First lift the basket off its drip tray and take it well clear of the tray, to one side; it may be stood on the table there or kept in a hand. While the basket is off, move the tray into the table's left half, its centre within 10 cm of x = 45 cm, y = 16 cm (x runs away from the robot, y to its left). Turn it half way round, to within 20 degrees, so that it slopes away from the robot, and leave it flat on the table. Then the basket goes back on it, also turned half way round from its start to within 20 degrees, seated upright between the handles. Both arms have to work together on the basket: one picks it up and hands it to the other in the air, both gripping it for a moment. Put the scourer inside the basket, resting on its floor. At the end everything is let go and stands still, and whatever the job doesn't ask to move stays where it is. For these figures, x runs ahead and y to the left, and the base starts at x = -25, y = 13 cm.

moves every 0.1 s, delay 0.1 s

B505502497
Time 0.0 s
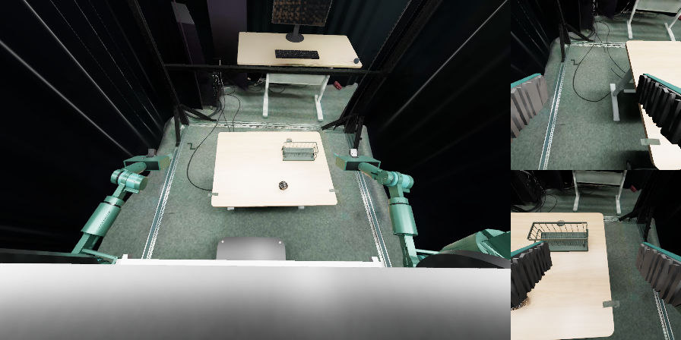C561 R622688374501567575600500499080e623640247 L390692373502568573600498500080e386639247 E500561

B509503499
R498499501 B514504500
B517506500
B518506501
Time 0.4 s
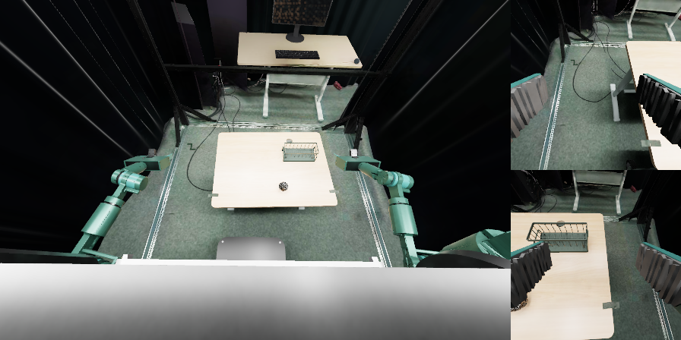C561 R621688375501567574600500499080e623640248 L389692374502568573600498500080e385639248 E500561

B518507501
B518506501
B518506501
B518506501
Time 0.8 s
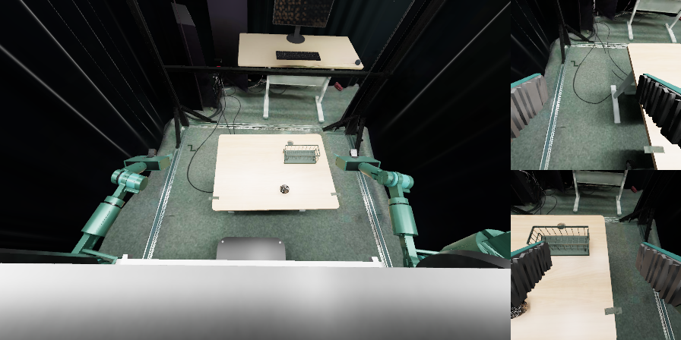C561 R617688372501567574600500499080e618639245 L385692371502568573600498500080e381639245 E500561

B518506501
B518507501
B518507501
B517507501
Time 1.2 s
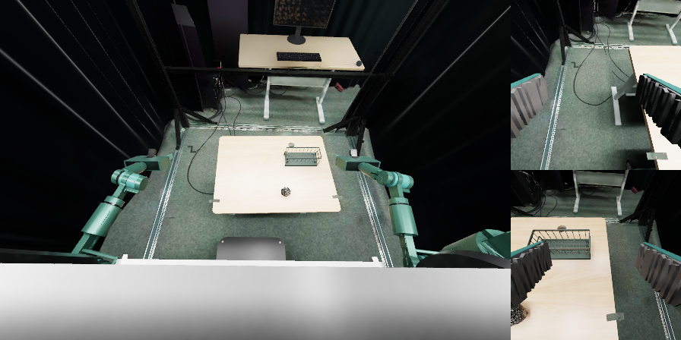C561 R617688379501567574600500499080e618640253 L385692379502568573600498500080e381640252 E500561

B517506501
B517506501
B518506501
B518506501
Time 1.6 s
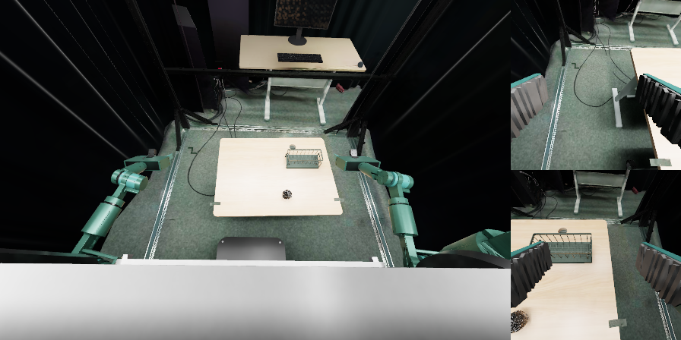C561 R617687378501567574600500499080e619639251 L385691377502568573600498500080e381639251 E500561

B518506501
B518506501
B518506501
B518507501
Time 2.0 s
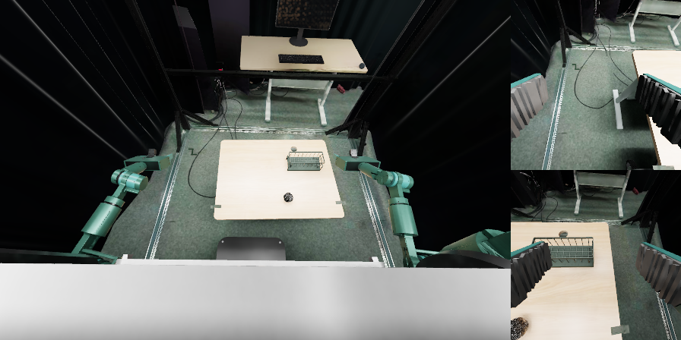C561 R618686378500567574600500500080e621638252 L386690376501568573600498501080e384637250 E500561

B518507501
B518507502
B518506502
B517506501
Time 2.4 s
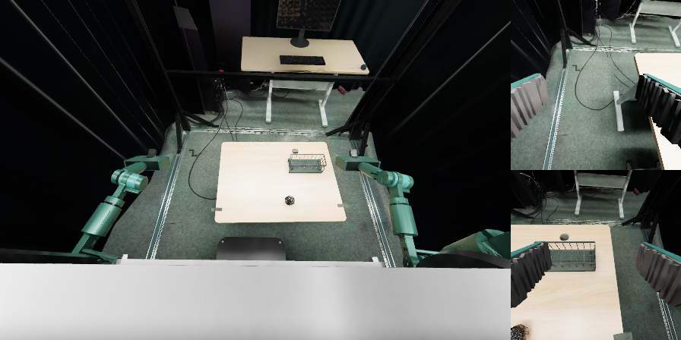C561 R616686376501567574600500499080e617637249 L384690375502568573600498500080e380637249 E500561

B517506501
B517506501
B518506501
B518507501
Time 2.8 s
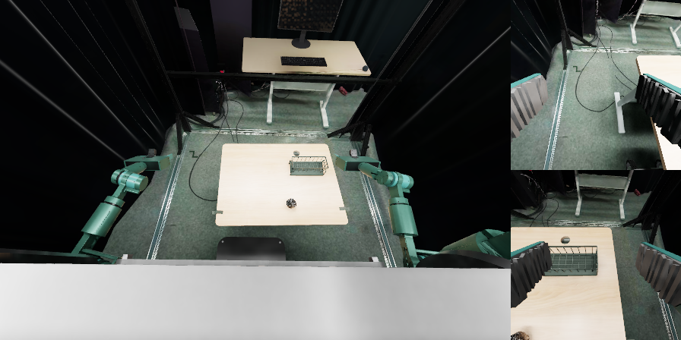C561 R617685380501567574600500499080e618637254 L385689381502568573600498499080e380637255 E500561

B518507501
B518507502
B518506502
B518506502
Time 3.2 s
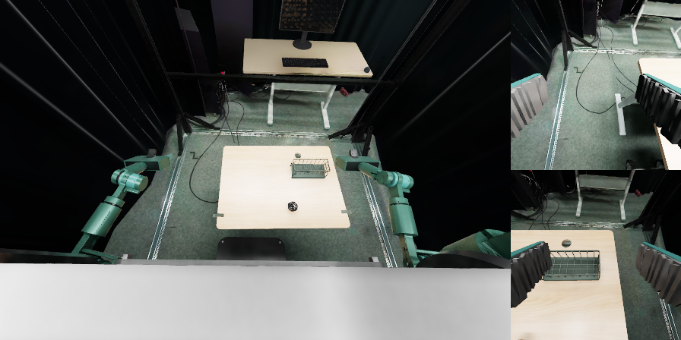C561 R619688376501567574600500500080e621640249 L387692374501568573600498500080e383640248 E500561

B518506501
B518506501
B518506501
B518506501
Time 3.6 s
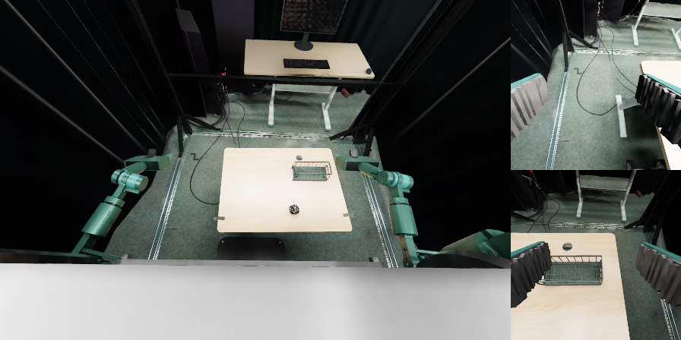C561 R616687375501567574600500499080e617639248 L384691374502568573600498500080e380638248 E500561

B517507501
B517507502
B517507502
B518506502
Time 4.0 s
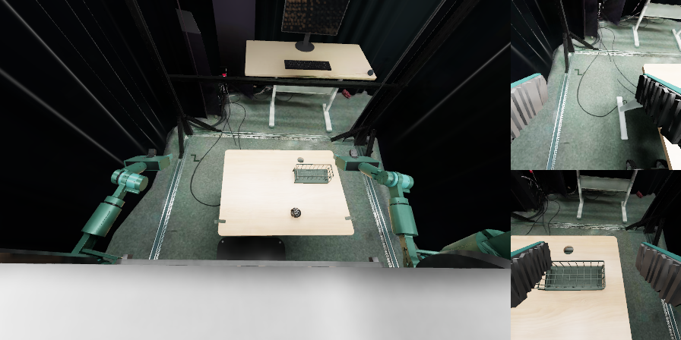C562 R617689372502567574600500498080e617641246 L385693374502568573600498499080e380640248 E500561

B518506501
B518506501
B518506501
B518506501
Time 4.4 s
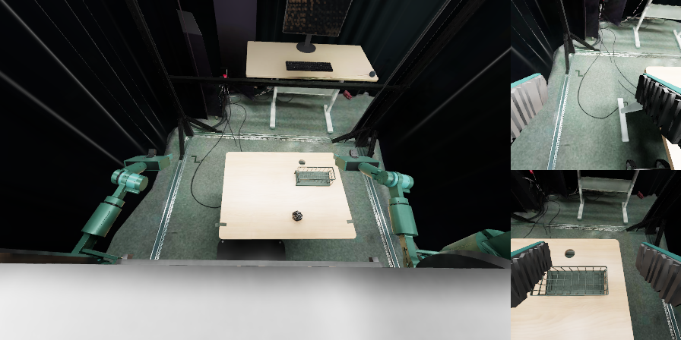C561 R613688373502567574600500498080e614640246 L381692374502568573600498499080e376640248 E500561

B518506501
B518507501
B518507501
B518507502
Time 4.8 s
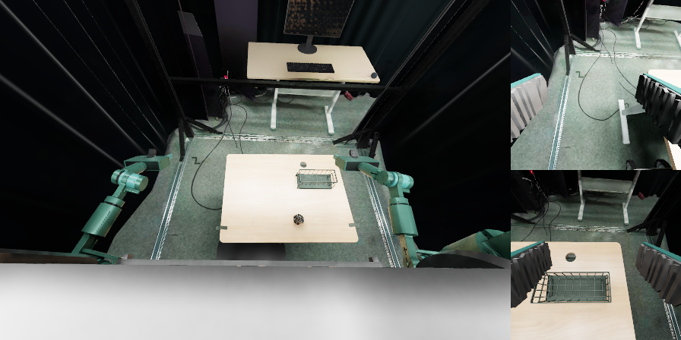C561 R616687376501567574600500499080e616639249 L384691377502568573600498499080e379638250 E500561

B518506502
B517506502
B517506501
B517506501
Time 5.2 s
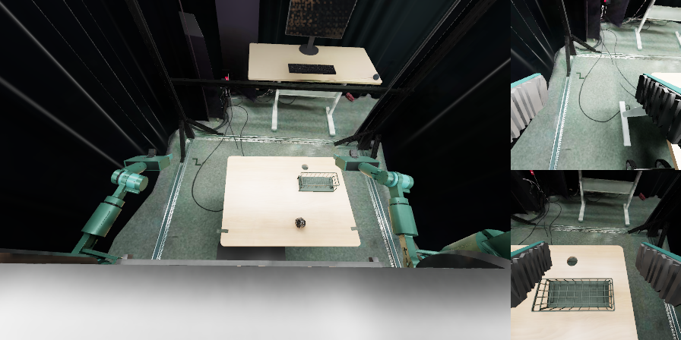C561 R615687376501567574600500499080e616639250 L383691377502568573600498499080e378639251 E500561

B518506501
B518506501
B518507501
B518507501
